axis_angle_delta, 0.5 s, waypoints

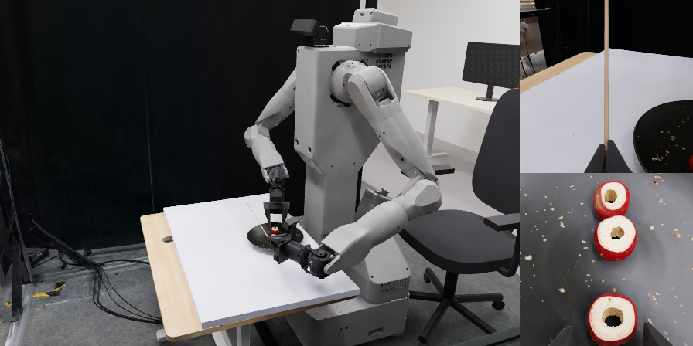R 314 150 30, 28 65 -71, 92 -40 0, 41. L 419 350 98, 42 -91 0, -91 -42 0, 1. Camera 872 1497 780, -32 -88 -34, -94 34 0

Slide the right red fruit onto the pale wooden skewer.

right position: 0.4 0.6 -0.2; rotation: 0.17 -0.56 -0.81 0.3; gripper: 2.9
left rotation: -0.08 -0.48 0.88 0.1; gripper: 0.0
